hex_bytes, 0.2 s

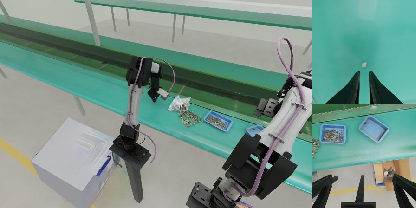R 441 429 392, 26 88 40, 81 2 -58, 90. L -5 698 826, -1 100 -1, -42 -1 -91, 14. Camera 736, 0 67 75, 100 0 0

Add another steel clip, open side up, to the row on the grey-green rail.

80080080080080080000080A7F2845800800800D76
